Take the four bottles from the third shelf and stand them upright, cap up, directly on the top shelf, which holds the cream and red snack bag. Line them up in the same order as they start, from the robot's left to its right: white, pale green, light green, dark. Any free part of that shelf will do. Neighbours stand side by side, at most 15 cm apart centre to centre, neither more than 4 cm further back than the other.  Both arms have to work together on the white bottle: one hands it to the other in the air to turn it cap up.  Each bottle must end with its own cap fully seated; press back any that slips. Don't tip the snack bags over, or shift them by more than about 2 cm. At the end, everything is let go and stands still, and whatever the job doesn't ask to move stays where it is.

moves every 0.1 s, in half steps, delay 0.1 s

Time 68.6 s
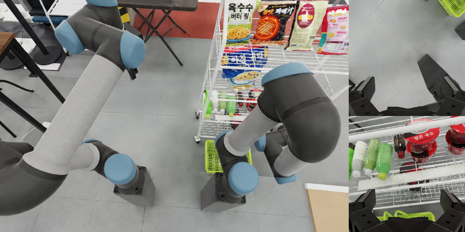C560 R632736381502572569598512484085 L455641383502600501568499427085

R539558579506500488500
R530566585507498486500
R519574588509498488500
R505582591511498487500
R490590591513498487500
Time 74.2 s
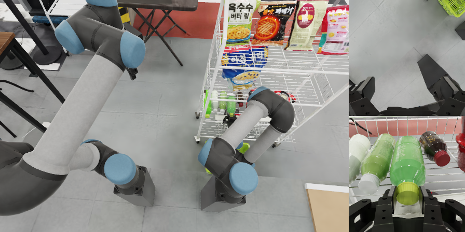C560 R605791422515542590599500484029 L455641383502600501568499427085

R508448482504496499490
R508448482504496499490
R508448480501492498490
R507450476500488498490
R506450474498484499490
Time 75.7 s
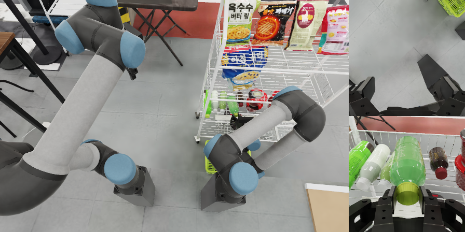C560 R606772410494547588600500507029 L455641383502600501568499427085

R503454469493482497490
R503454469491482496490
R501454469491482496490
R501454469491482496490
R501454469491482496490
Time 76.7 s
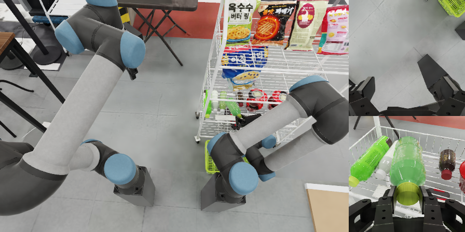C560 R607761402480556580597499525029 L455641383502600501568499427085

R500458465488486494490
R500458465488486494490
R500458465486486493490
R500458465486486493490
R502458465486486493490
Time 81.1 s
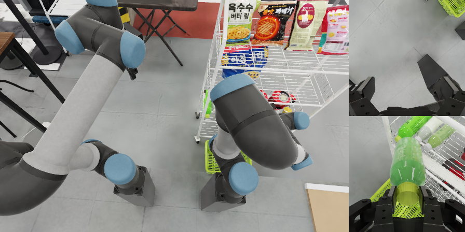C560 R608731375468585542580500560029 L455641383502600501568499427085

R552474496477480481490
R575456497469474472490
R598436500461466464490
R618410505455462455490
R633380514448458446490
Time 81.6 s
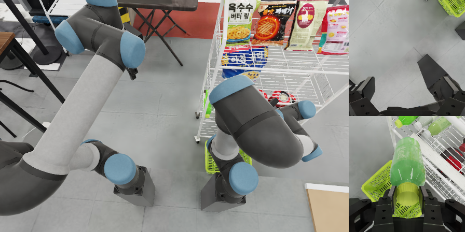C560 R617726374475593528573499568029 L455641383502600501568499427085

R643348524445456439490
R648314537443454431490
R645280550443456425490
R609320544458466442490
R599298553461468439490
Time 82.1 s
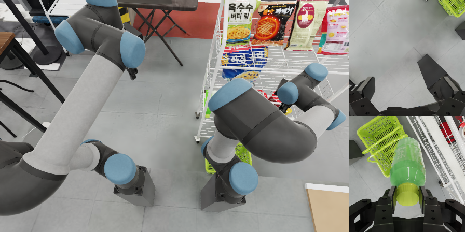C560 R638703378503600498556500583029 L455641383502600501568499427085

R588276560463470437490
R582242569461468431490
R561290558470476443490
R549274560472476441490
R535266560474480442490
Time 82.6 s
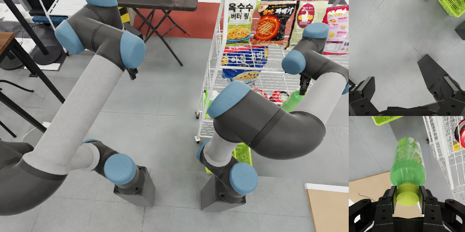C560 R651670386537591483542500591029 L455641383502600501568499427085

R522252560476480440490
R511250557478482441490
R501270549481484445490
R495306540485488454490
R492356529490492465490
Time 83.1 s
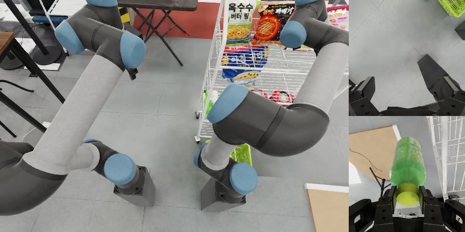C560 R655634394563574478533500594029 L455641383502600501568499427085

R494408520493494479490
R497448513495496487490
R498474509497498495490
R499490506
R499496506
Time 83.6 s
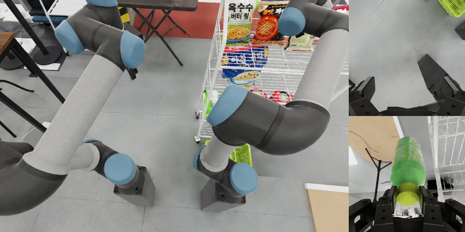C560 R654620396572566477530500595029 L455641383502600501568499427085

R501500504
R501500504
R501502504
R501502504
R501502504
R501502504
R501502504
R501502504
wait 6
R501500512501496506490
R502500524503494512490
R502502536504490518490
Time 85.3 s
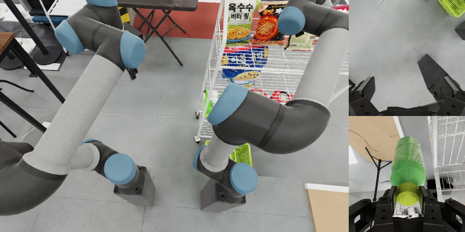C560 R654619397572566477530500596029 L455641383502600501568499427085

R504502542503488522490
R505504546504486524490
R505504546504486526490
R505504548504486526490
R505504548502486526490
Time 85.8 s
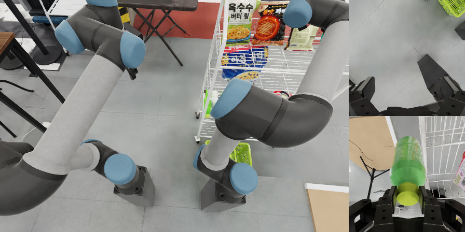C560 R654620404566573483524501597029 L455641383502600501568499427085

R503504549502486526490
R503504549502484528490
R503504549502484528490
R505504548504484528490
R505506548504486526490
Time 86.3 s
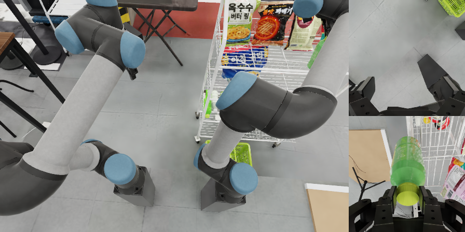C560 R655620412556582489516502599029 L455641383502600501568499427085

R505506548504486526490
R505508548504486526490
R503508549502486526490
R504512542503488522490
R502514536502490518490
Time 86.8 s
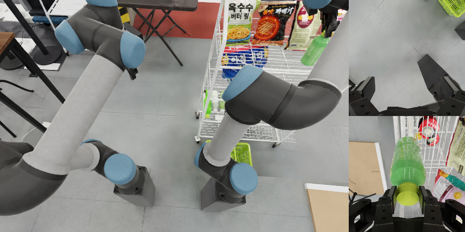C560 R655621419546589495508501600029 L455641383502600501568499427085

R502524528501492514490
R503532522500496510490
R504530516499496506490
R502528510
R501524504
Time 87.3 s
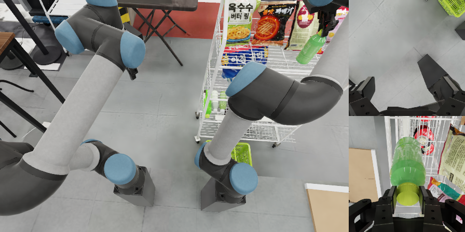C560 R656624424540592497505501600029 L455641383502600501568499427085

R500520502
R500518500
R500512498500500500514
R500510498500500500510
R500506498500500500510
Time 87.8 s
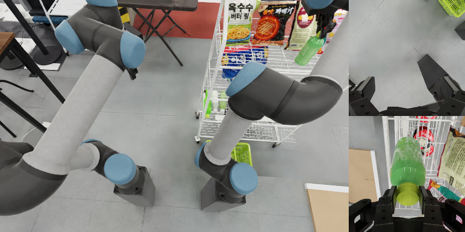C560 R656626424539592497504501600029 L455641383502600501568499427085

R499502496500500500510
R499500496500500500509
R497500497
R497488497
R497476497
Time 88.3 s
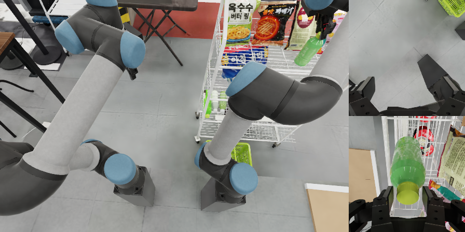C560 R656627424540592497504501600039 L455641383502600501568499427085

R497464497
R499464496
R499468496
R499478494500498500500
R501486494500496498500
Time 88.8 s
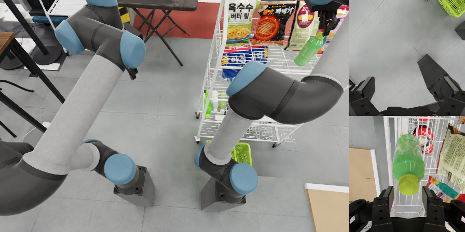C560 R656622424540592498504501600038 L455641383502600501568499427085

R502492489501494496500
R503494487503492493500
R505498476505484486500
R506500466508476482500
R505500470507478484500
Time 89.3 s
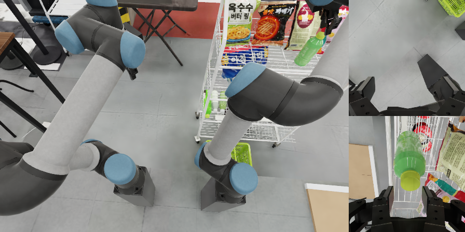C560 R656620423543590500500499600038 L455641383502600501568499427085

R506500464508474480500
R507502461509472477500
R508502455510470473500
R508502453512466471500
R505502462509474477500
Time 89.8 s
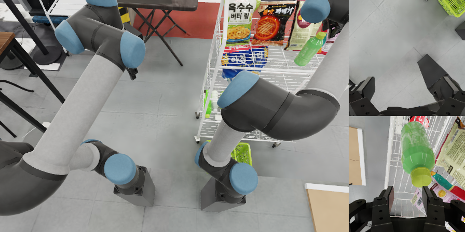C560 R658620418552585511486496599038 L455641383502600501568499427085

R505502460509472475500
R505504460509472475500
R506504455510468473500
R508504453512466471500
R507504451512464471500
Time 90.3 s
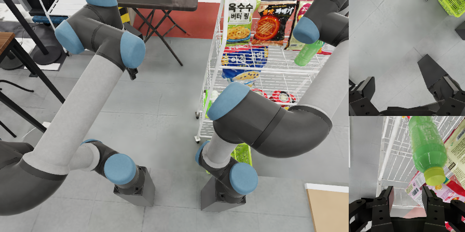C560 R659620413560576524470493595038 L455641383502600501568499427085

R508502453512466471500
R505502460509472475500
R504502464509474477500
R502504467508476480500
R502504467508476480500
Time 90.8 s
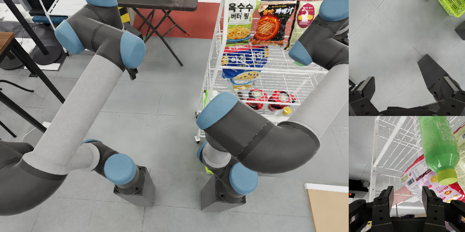C560 R660620407565565539454493589038 L455641383502600501568499427085

R502504475507482484500
R502504475505482485500
R503504477505484486500
R503504477505484486500
R501504477505484486500
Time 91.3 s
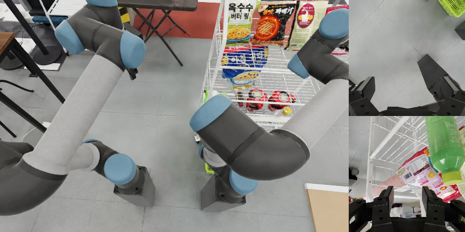C560 R661620403566558548445495583038 L455641383502600501568499427085

R501504479504486489500
R500504482504488489500
R500504484504488491500
R500504484504488491500
R500504484504488491500
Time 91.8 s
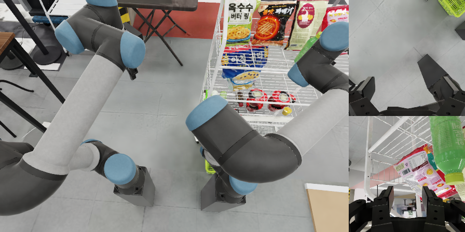C560 R661620400566552554439496579038 L455641383502600501568499427085

R501504485502490491500
R501504485503490493500
R499504488503492493500
R499504488503492495500
R500504490501494496500
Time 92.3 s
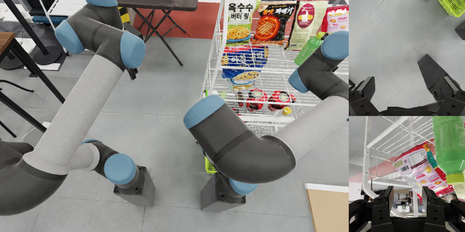C560 R662620398566548558435497576038 L455641383502600501568499427085

R500504490501494496500
R500504490501494496500
R500504490501494496500
R500504490501494496500
R500504490501494496500
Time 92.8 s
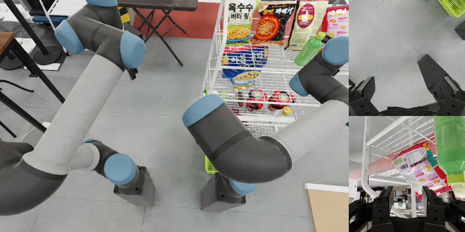C560 R662620397565546560433498574038 L455641383502600501568499427085

R500504490501494494500
R500504490503494493500
R498504490503494495500
R498504492501494496500
R499504494
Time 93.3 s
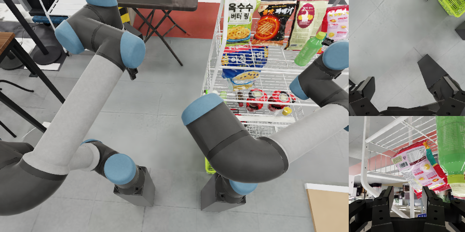C560 R662620396565543563430500572038 L455641383502600501568499427085

R499504496
R497504497
R498504499
R498502499
hold
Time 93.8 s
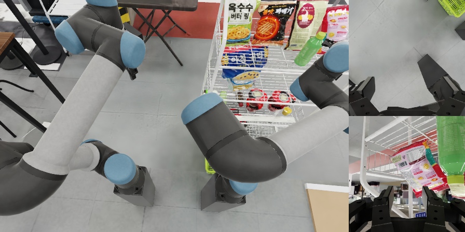C560 R662621396564543564429500571038 L455641383502600501568499427085

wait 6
R504510499501502504500
R516528500504504509500
R533556502508506519500
R556594503513512530500
R577636503518516541500
R594676499523522554500
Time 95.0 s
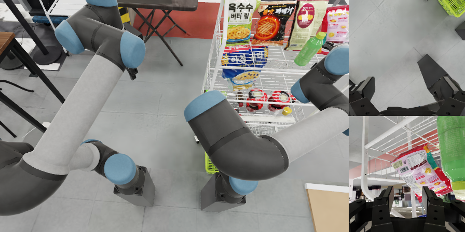C560 R665626396563545564431494572038 L455641383502600501568499427085

R605714492530528565500
R608748481534534576500
R584700480529528563500
R577722470533532570500
R570742457537538578500
